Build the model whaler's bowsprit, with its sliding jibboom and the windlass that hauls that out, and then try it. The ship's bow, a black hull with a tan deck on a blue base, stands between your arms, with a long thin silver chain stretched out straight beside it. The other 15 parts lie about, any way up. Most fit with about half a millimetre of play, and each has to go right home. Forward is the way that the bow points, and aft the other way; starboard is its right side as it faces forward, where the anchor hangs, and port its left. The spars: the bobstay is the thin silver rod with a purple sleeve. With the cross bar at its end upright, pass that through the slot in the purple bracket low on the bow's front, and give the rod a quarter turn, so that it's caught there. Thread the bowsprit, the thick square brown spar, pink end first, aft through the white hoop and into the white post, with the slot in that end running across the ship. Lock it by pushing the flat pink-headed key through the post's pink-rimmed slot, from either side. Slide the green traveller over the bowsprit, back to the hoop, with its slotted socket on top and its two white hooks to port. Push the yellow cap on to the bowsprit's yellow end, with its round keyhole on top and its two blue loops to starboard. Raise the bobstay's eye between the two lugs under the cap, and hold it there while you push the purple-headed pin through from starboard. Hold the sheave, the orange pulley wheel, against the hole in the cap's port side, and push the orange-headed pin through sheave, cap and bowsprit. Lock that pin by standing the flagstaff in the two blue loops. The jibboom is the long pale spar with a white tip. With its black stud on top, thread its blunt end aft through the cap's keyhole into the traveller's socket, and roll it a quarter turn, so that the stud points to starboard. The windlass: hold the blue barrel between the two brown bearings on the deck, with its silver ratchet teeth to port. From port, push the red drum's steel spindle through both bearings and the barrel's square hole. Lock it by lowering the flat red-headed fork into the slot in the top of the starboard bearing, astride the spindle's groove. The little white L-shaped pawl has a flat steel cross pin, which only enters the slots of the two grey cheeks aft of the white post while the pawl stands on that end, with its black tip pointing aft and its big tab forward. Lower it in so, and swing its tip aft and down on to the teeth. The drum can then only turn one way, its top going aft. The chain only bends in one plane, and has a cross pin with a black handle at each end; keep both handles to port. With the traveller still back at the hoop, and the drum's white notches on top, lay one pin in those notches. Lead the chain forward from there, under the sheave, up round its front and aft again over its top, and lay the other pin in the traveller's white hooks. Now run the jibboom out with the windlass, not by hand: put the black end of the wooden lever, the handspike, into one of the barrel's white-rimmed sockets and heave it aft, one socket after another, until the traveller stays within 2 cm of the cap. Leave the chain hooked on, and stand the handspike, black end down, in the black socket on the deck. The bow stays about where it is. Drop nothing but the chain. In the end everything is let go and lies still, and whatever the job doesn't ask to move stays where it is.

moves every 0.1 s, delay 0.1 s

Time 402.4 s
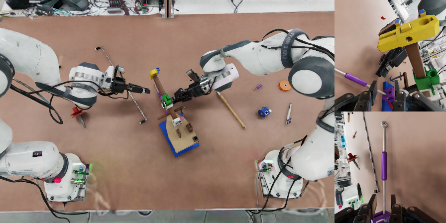C570 R505749352417549473548587509025e608618326 L477728357594535497528420447029e381603308

R490504504
R490504503
R491504503
R494503502
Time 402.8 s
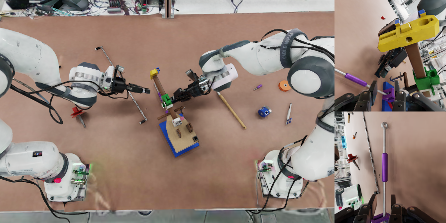C570 R504749352417549474548587509025e607619327 L477728357594535497528420447029e381603308

R497502502
R500500502
R501498502
R502497501
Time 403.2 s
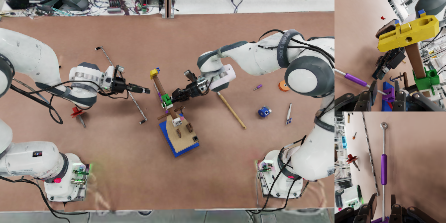C570 R502751352416548474547588509025e607621328 L477728357594535497528420447029e381603308

R502497500
R501498499
R501498498
R501499497
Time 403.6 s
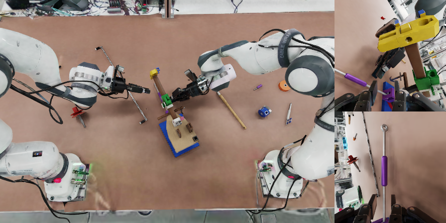C570 R502750353416548474547588509025e607621328 L477728357594535497528420447029e381603308

R501499498
R502499498
R502499498
R494503496
R489506494
R484509493
R486510495
R485512497
R485513500
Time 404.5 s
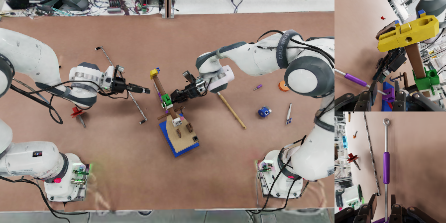C570 R500750350416548473547588509025e606621328 L477728357594535497528420447029e381603308

R485513501
R486512502
R487511502
R486511502
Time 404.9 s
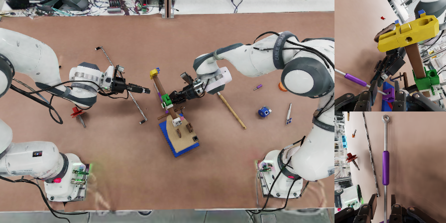C570 R497752349416548473547588509025e604623328 L477728357594535497528420447029e381603308

R488510502
R489510501
R489509501
R491508502
